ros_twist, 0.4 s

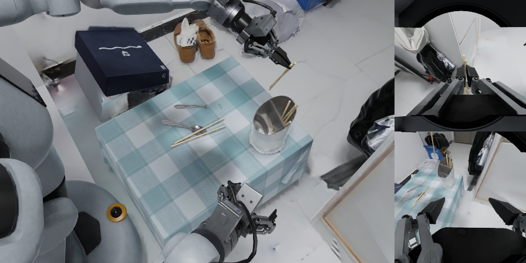R 414 -341 259, 78 19 -60, 24 -97 1, 98. L 663 -148 372, 30 -87 -39, -95 -23 -22, 7. Camera 128 -492 1042, 30 41 -86, 81 -59 0

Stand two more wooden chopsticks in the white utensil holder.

right_twist: {linear: {x: 0.000, y: 0.000, z: 0.000}, angular: {x: 0.00, y: 0.00, z: 0.00}}
right_gripper: {position: 0.098}
left_twist: {linear: {x: 0.089, y: -0.064, z: 0.041}, angular: {x: -0.46, y: 0.26, z: 0.52}}
left_gripper: {position: 0.000}
